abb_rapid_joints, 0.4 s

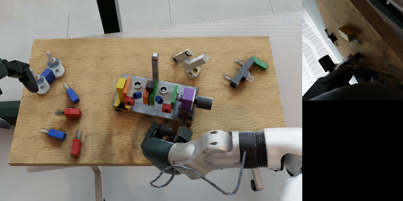R joints -72 -41 86 -24 -86 -28 31, 279 -38 131, 80 -41 -44, -14 58 -80, 0, tips -23 77 119, -20 82 117, -53 37 50. L joints -100 93 -116 24 -47 -24 -30, 280 262 248, -33 -58 -74, 92 -36 -13, 75, tips 26 36 121, 26 121 118, 49 35 46. Camera 1 3 803, 46 3 -89, 1 -100 -3
T_ROB_R: MoveAbsJ [-71.7,-41.4,86.4,-23.6,-86.2,-28.2,31.0], vmax, fine, tool0;
T_ROB_R: g_MoveTo 0.0;
T_ROB_R: Set_thumb [-23.2,76.8,118.9];
T_ROB_R: Set_index [-20.3,82.4,116.7];
T_ROB_R: Set_middle [-52.5,37.0,50.3];
T_ROB_L: MoveAbsJ [-99.6,92.5,-116.4,23.7,-47.0,-24.4,-30.5], vmax, fine, tool0;
T_ROB_L: g_MoveTo 75.2;
T_ROB_L: Set_thumb [25.8,35.7,120.5];
T_ROB_L: Set_index [26.2,121.4,118.3];
T_ROB_L: Set_middle [49.1,34.7,46.5];

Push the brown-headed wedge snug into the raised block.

T_ROB_R: MoveAbsJ [-72.1,-41.9,86.2,-23.2,-86.2,-28.2,30.1], vmax, fine, tool0;
T_ROB_R: Set_thumb [-23.2,76.9,118.9];
T_ROB_R: Set_middle [-52.5,37.0,50.2];
T_ROB_L: g_MoveTo 80.8;
T_ROB_L: Set_thumb [25.7,36.2,120.6];
T_ROB_L: Set_index [26.1,120.8,118.4];
